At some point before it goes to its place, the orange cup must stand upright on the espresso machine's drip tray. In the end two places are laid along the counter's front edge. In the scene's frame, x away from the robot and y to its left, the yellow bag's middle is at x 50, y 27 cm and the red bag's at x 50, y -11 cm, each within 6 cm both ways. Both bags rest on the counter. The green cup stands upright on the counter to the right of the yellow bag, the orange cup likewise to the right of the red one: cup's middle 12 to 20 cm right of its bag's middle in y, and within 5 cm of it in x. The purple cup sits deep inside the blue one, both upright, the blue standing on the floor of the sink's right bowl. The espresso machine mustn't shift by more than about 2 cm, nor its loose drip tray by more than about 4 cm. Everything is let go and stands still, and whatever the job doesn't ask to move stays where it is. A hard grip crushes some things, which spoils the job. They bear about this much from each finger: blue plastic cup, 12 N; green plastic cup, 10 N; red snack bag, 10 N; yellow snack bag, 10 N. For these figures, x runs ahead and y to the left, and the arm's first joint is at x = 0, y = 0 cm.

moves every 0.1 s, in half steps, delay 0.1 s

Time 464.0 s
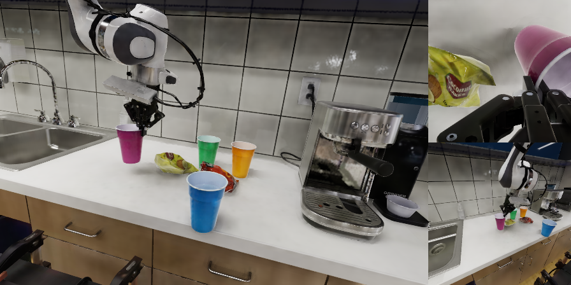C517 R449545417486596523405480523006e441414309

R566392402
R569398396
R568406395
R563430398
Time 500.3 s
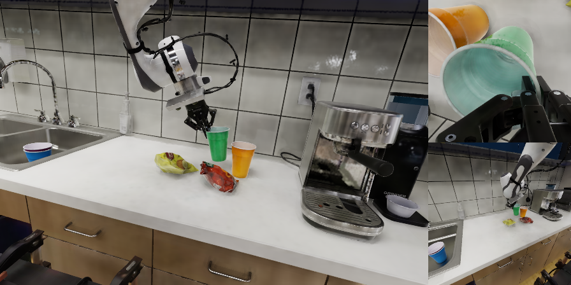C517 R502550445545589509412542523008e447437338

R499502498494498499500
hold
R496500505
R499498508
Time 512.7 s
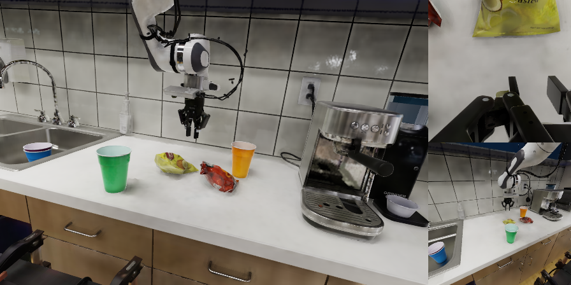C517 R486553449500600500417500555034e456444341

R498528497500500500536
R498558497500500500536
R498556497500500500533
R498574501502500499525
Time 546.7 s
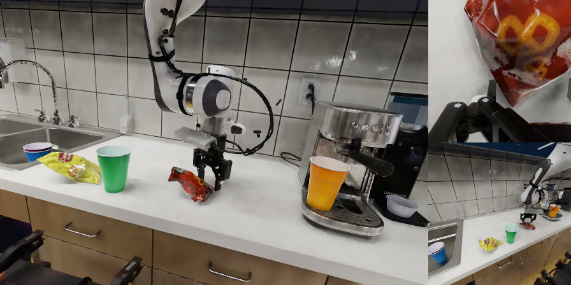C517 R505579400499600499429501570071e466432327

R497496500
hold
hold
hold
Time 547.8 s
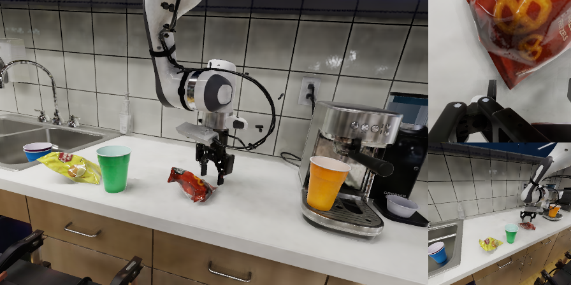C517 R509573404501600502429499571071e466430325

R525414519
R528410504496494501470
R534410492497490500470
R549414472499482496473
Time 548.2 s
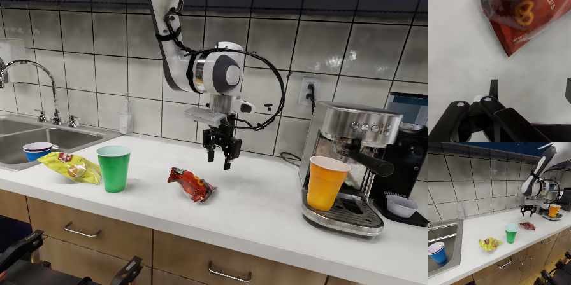C517 R512562407502600503429499571063e465427322

R563416454500478490482
R570430441500474487491
R570442431500474487500
R567452433503474488500
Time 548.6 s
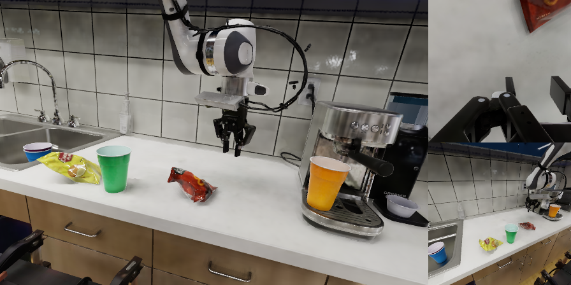C517 R522550403506600505424501564040e464422315

R570460436505472486500
R572466440505472484500
R574468438507470482500
R556476452505476486500
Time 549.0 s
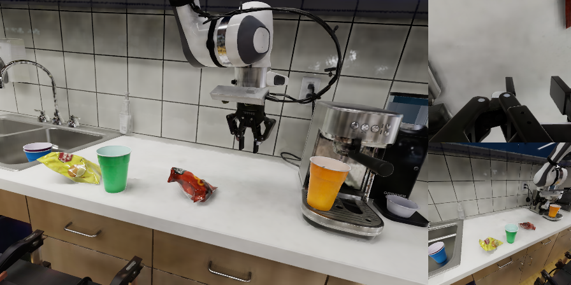C517 R533544394512599510417505555040e464418309

R556476452505476486500
R562474452505474486500
R571470448505472484500
R559476455505478486500
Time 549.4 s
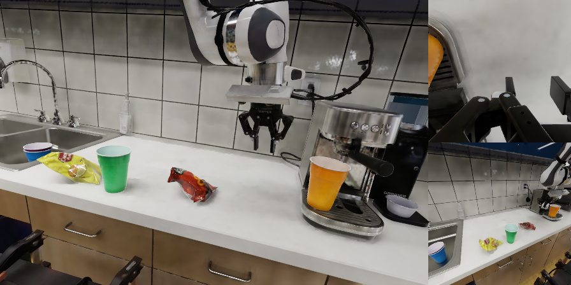C517 R542540387517597515412509546040e464416304

R559474455506478488500
R557474456506476488500
R558472458509476488500
R554474461507478490500
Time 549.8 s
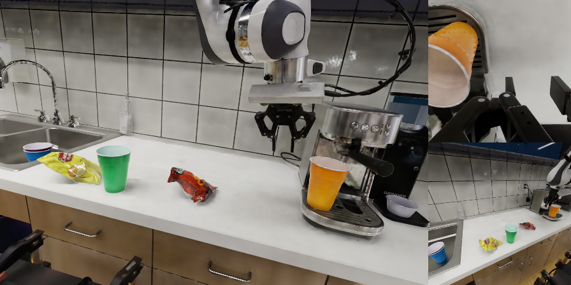C517 R552537380523596519408514537040e465415300

R544478469505480491500
R535482476504482492500
R528484484505484494500
R523486487505488494500
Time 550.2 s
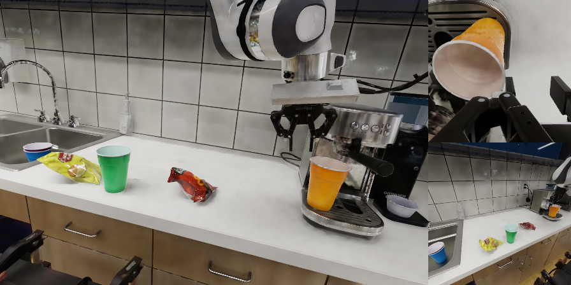C517 R559534374525594524406518530040e466414297

R520488490504490495500
R515490491503490498500
R515490493503490498500
R515490493503490498500
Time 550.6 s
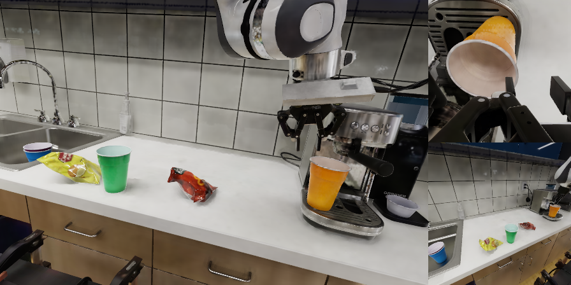C517 R562533372526593526406519527040e467414296

R517490492502492496500
R512492496503494498500
R508494501503494498500
R504496502
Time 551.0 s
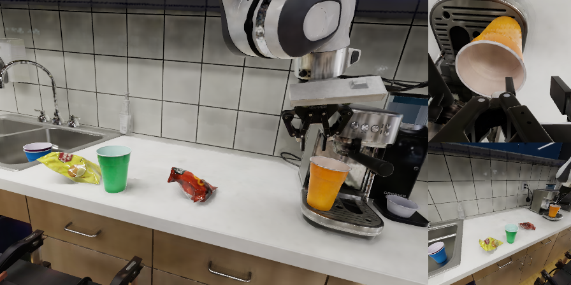C517 R564532371527592527405520525040e467414295

R502496503
R502498503
R502498503
hold
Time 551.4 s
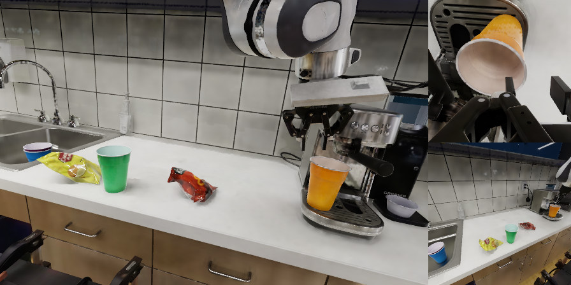C517 R564532371527592528405521524040e467414295

hold
hold
hold
hold
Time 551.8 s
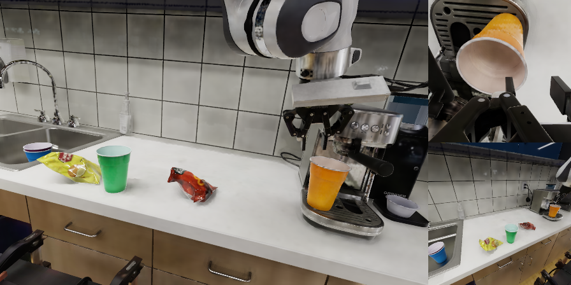C517 R564531371527592529405521523040e467414295

hold
R509524508
R514542515
R517556519
R520562523
R524558525
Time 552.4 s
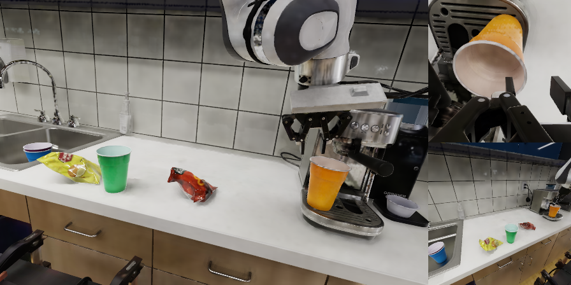C517 R564535372527592529405521523040e469415296

R525548526
R525540526
R523534523
R521530521
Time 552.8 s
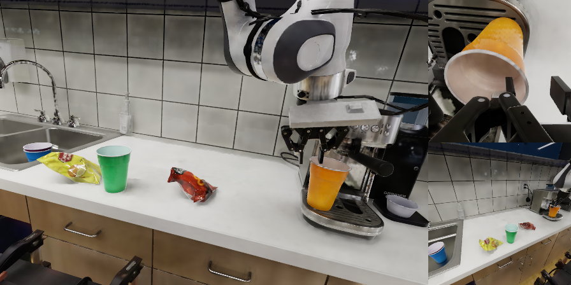C517 R566542373527592529405521523040e473418299

R519528521
R519528521
R517526519
R516522518
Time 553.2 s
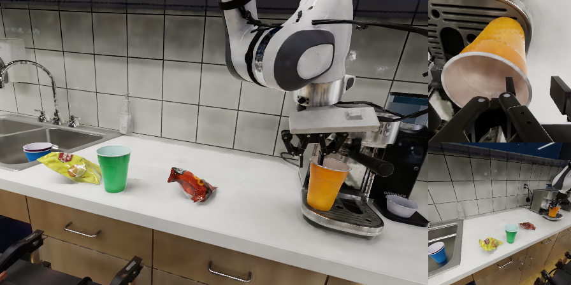C517 R567544374527592529405521523040e475420300

R515518516
R514514515
R512512516
R510512513
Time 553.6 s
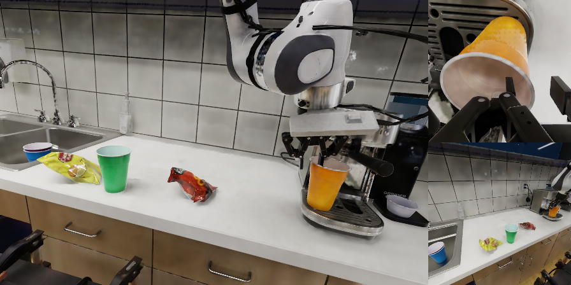C517 R568545375527592529405521523040e477421301

R507508510
R504506505
hold
hold
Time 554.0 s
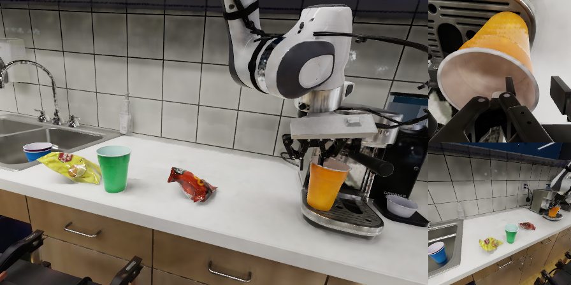C517 R569547377527592529405520523040e478422302

R499496496
R501496494
R499498496
R499498496
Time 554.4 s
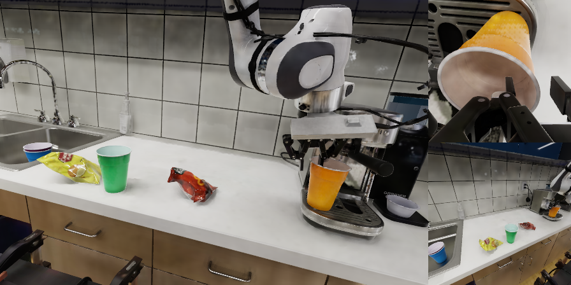C517 R569547377527592529405521523040e478422302

R498498497
R498498497
R498498497
R498498497
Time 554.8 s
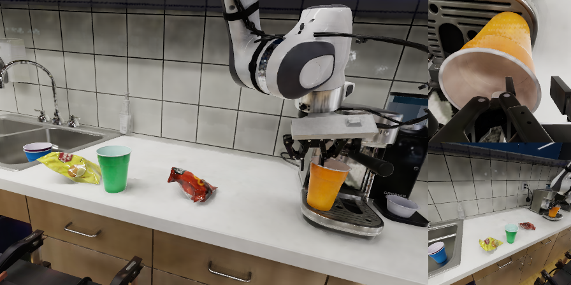C517 R569547377527592529405521522040e478422303

R496496498500502500460
R496496498500502500460
R496496498500502500464
R496496498500502500472
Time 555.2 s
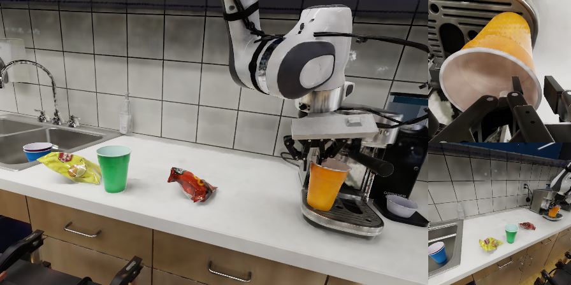C517 R569547377527592529405521522023e478422303

R496496498500502500482
R495496496498500501491
R482492499498500501494
R467486500498500501494
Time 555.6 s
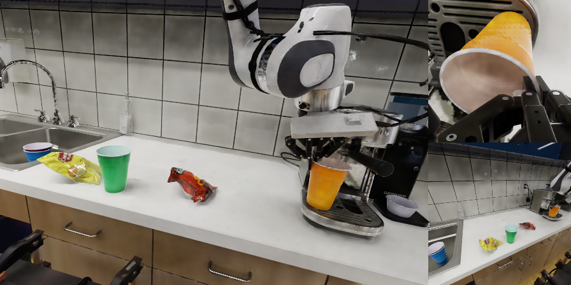C517 R569546377528592529405521523006e477422303

R439482506500500503494
R419478509
R410478508
R406482509
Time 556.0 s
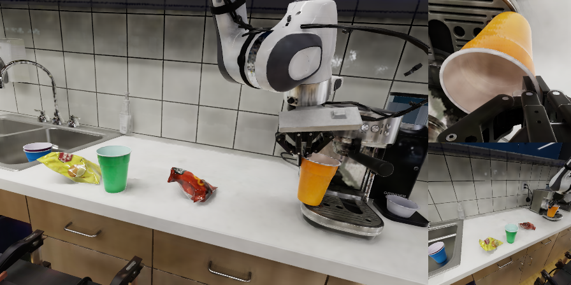C517 R561544379527592529405520523006e473419302

R403484509
R403488509
R405492510
R405498510
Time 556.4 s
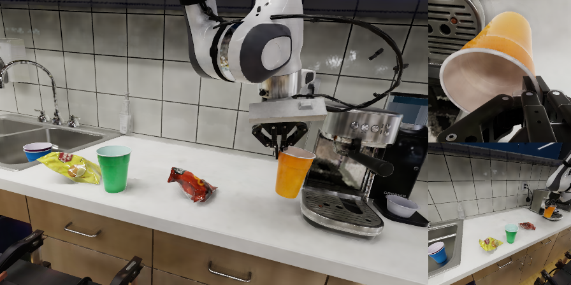C517 R547542382526592528405520523006e466415301

R432498504
R438510505
R439520506
R439532509
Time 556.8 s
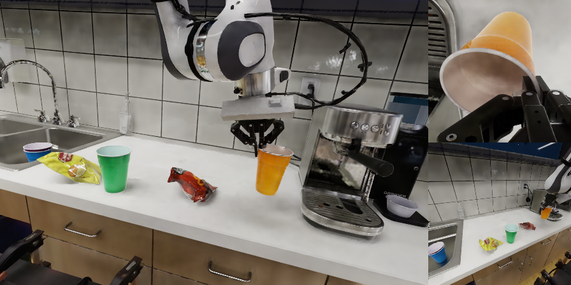C517 R535543384526592528405520523006e460413301

R440538511
R456534509
R476536508
R492538506
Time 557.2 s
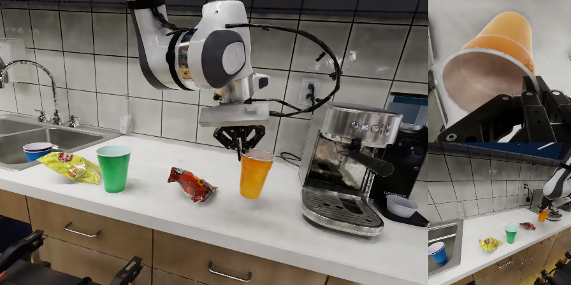C517 R525548385526592528405520523006e458413303

R500538507
R506538508
R509534508
R510532507
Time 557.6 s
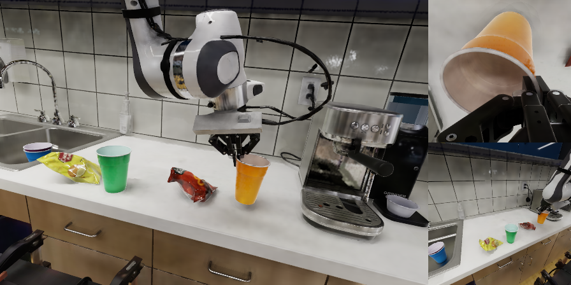C517 R523552384526592528405520523006e458414305

R512530509
R512528509
R512528509
R513524510
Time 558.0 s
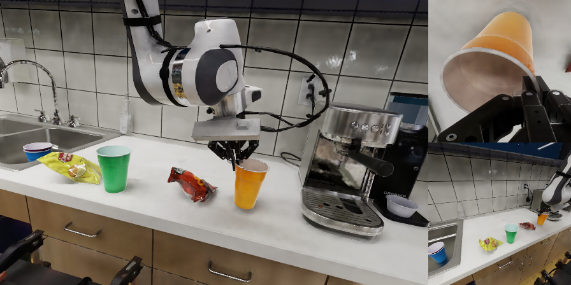C517 R523555384526592528405520523006e460416307

R513518510
R513514510
R514510512
R514508512
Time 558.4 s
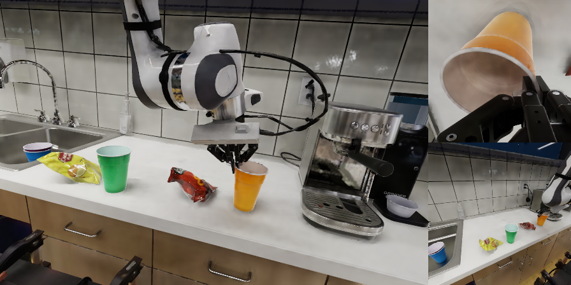C517 R523556384526592528405520523006e460416308

R514508512
R514508512
R512508509
R508506507
R505502504
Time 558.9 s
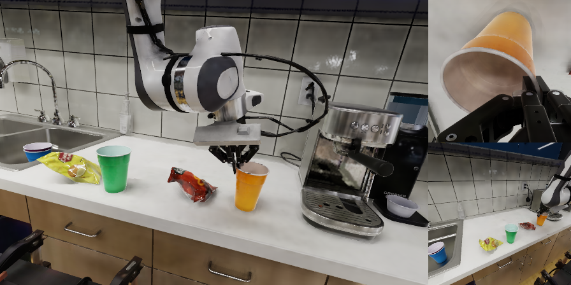C517 R524557385527592529405520523006e461417310

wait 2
R499502496
R499502496
R499502496
R499500496
R499500496
R499500496
R498500497
R498500497
R498500497
R498500497500500500528
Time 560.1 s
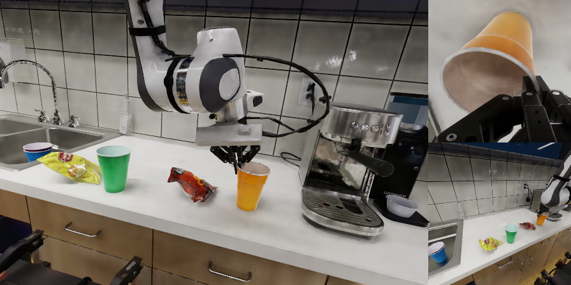C517 R525557386527592529405521523006e461418310

R496500498500500500528
R496500498500500500526
R497496500500500500518
R488466491500500500509
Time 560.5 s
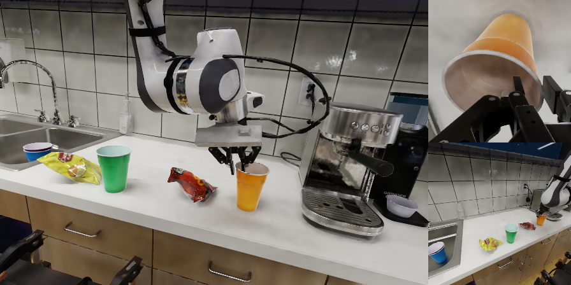C517 R525558385527592528405520523029e461418310

R481438482
R472396466500500500540
R462362454500500500540
R459352446498500501540
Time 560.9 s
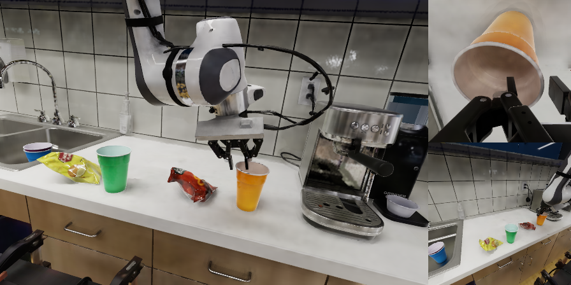C517 R525551384528592529405522522042e458415305

R458354442500502503540
R463398452501504504532
R470440468502504503524
R475474481501504504515
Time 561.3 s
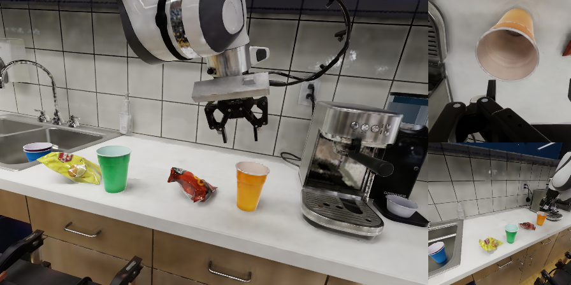C517 R522533378528592529405523522076e450407288

R480494490500502503507
R486496495
R489494499
R492492499
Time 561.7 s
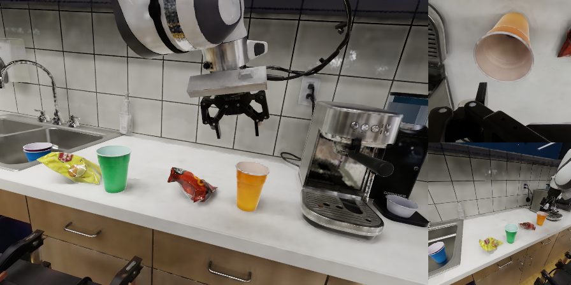C517 R520532376528592528405522522087e448406284

R494492499
R496492498
R499496498
hold
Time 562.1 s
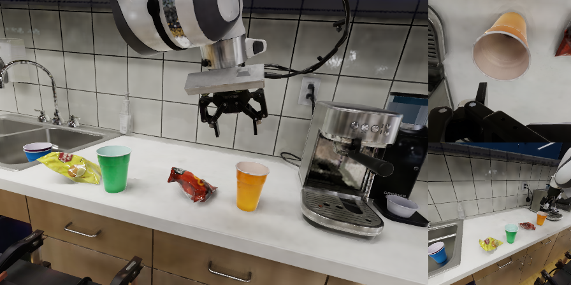C517 R519531376527592528405521523087e448406283

hold
hold
hold
hold
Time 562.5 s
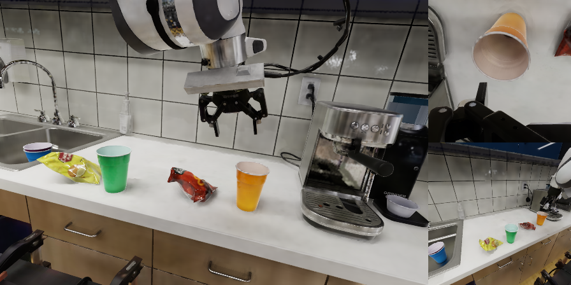C517 R519531376527592528405521523087e448406283

hold
hold
hold
hold
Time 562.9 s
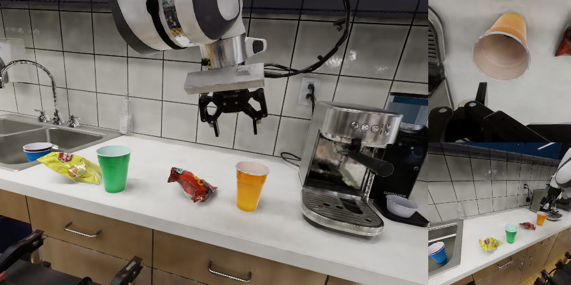C517 R519531376527592528405521523087e448406283

hold
hold
hold
hold
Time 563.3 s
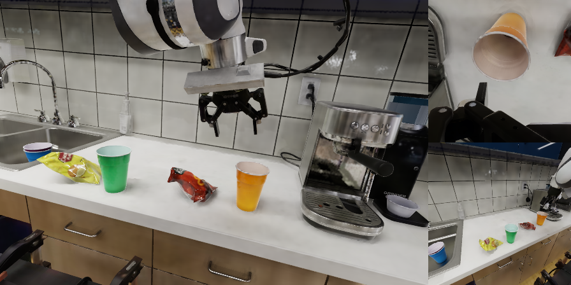C517 R519531376527592528405521523087e448406283

done
